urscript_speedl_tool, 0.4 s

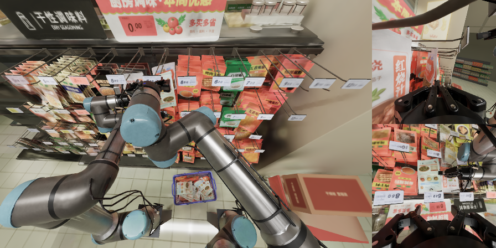R -147 299 412, -18 32 93, -98 -4 -18, 88. L -211 485 520, 96 11 27, 29 -19 -94, 2. Camera 1854, -2 83 56, 100 2 0

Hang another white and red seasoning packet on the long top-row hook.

speedl(in_tool([0.000, 0.000, 0.000, 0.00, 0.00, 0.00]), a=5) # right
rq_move(0) # right
speedl(in_tool([-0.003, 0.009, -0.064, 0.00, 0.00, 0.00]), a=5) # left
rq_move(183) # left
